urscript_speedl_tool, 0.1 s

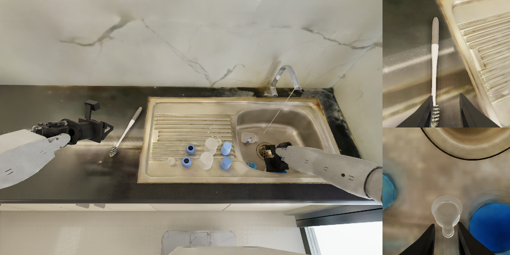R 415 966 293, 1 100 -8, 100 0 8, 25. L -326 645 366, 32 77 56, 93 -13 -36, 29. Base. Head 0 60. Camera 812, 0 87 49, 100 0 0

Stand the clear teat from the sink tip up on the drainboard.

speedl(in_tool([0.009, 0.002, -0.005, 0.00, 0.00, 0.00]), a=5) # right
rq_move(181) # right
speedl(in_tool([0.000, 0.000, 0.000, 0.00, 0.00, 0.00]), a=5) # left
rq_move(171) # left
set_base([0.000, 0.000, 0.00])
set_head([0.00, 0.00])
